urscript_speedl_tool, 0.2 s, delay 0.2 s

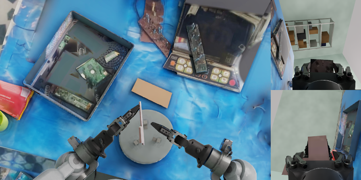R 56 1228 184, -86 -2 51, 8 98 17, 82. L 7 1223 236, 73 -17 67, -7 -98 -18, 65. Camera 1451, 0 97 23, 100 0 0

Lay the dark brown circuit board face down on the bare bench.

speedl(in_tool([-0.003, 0.006, 0.042, 0.00, 0.00, 0.00]), a=5) # right
rq_move(18) # right
speedl(in_tool([0.000, 0.000, 0.000, 0.00, 0.00, 0.00]), a=5) # left
rq_move(186) # left
